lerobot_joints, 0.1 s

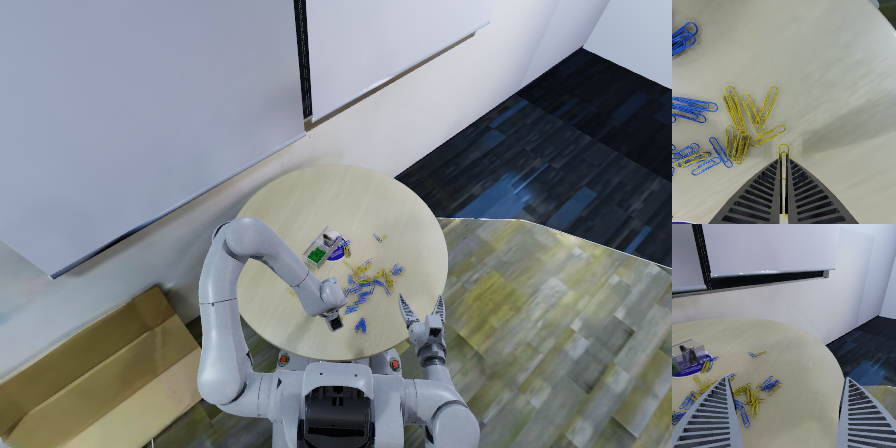R joints -142 5 8 -166 4 -23 8, 363 -256 165, 94 1 -34, 0 -100 -1, 119. L joints -50 10 132 -139 -32 54 -37, 369 83 41, 28 17 -94, -52 85 0, 4. Camera -142 0 1317, 56 2 -83, 4 -100 0
{"right_j1.pos": -142.2, "right_j2.pos": 5.0, "right_j3.pos": 8.0, "right_j4.pos": -166.2, "right_j5.pos": 4.4, "right_j6.pos": -23.5, "right_j7.pos": 7.7, "right_grip.pos": 99, "left_j1.pos": -50.1, "left_j2.pos": 10.2, "left_j3.pos": 132.2, "left_j4.pos": -138.6, "left_j5.pos": -32.1, "left_j6.pos": 54.3, "left_j7.pos": -36.5, "left_grip.pos": 4}

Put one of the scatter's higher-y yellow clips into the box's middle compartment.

{"right_j1.pos": -142.2, "right_j2.pos": 5.0, "right_j3.pos": 8.0, "right_j4.pos": -166.2, "right_j5.pos": 4.4, "right_j6.pos": -23.5, "right_j7.pos": 7.7, "right_grip.pos": 99, "left_j1.pos": -50.9, "left_j2.pos": 10.2, "left_j3.pos": 132.5, "left_j4.pos": -134.8, "left_j5.pos": -31.0, "left_j6.pos": 50.7, "left_j7.pos": -38.9, "left_grip.pos": 4}
